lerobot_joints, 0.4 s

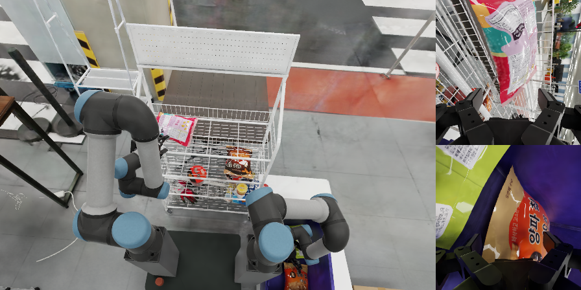R joints -255 30 60 -15 135 155, 42 -569 268, -64 -36 -69, -56 -39 73, 85. L joints -186 -47 150 -257 -113 -79, 451 240 985, 78 -48 -40, 34 -21 91, 75. Camera -196 -40 1943, 57 2 -82, 8 -100 3
{"right_j1.pos": -255.2, "right_j2.pos": 29.8, "right_j3.pos": 59.7, "right_j4.pos": -14.7, "right_j5.pos": 134.7, "right_j6.pos": 155.4, "right_grip.pos": 100, "left_j1.pos": -185.8, "left_j2.pos": -46.6, "left_j3.pos": 149.8, "left_j4.pos": -257.1, "left_j5.pos": -113.4, "left_j6.pos": -79.1, "left_grip.pos": 88}

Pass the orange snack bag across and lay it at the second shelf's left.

{"right_j1.pos": -258.7, "right_j2.pos": 22.8, "right_j3.pos": 74.9, "right_j4.pos": -33.2, "right_j5.pos": 135.4, "right_j6.pos": 164.2, "right_grip.pos": 100, "left_j1.pos": -185.8, "left_j2.pos": -46.6, "left_j3.pos": 149.8, "left_j4.pos": -257.1, "left_j5.pos": -113.4, "left_j6.pos": -79.1, "left_grip.pos": 88}
